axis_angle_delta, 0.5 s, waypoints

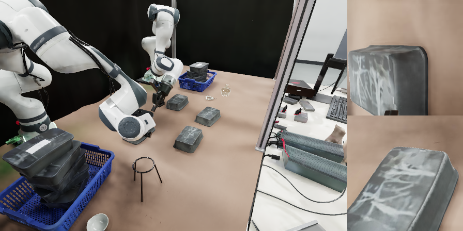R 416 -286 87, -49 62 -61, 87 41 -28, 88. L 369 -70 99, -7 -78 -62, 5 62 -78, 0. Camera 948 -853 630, -42 75 -51, 87 49 0

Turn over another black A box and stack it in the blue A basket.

right position: -0.2 0.0 -1.5; rotation: 0.45 -0.53 0.72 22.6
left position: 0.1 -1.8 -1.9; rotation: -0.20 0.09 0.98 2.3
